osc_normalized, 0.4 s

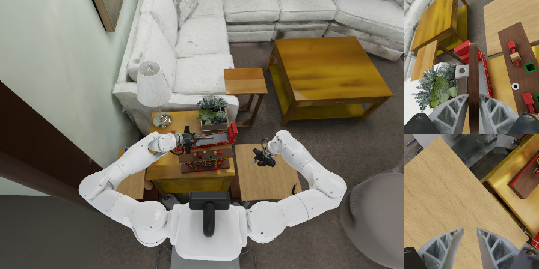R 395 -322 176, 0 19 -98, 65 74 15, 23. L 477 46 333, 45 -58 -68, -85 -3 -53, 10. Camera -98 8 1389, 50 1 -87, 0 -100 -1

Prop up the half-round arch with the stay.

[-0.094, -0.245, -0.118, -0.049, -0.004, 0.057, 0.58, -0.148, -0.032, -0.090, -0.095, 0.197, 0.005, 1.00]
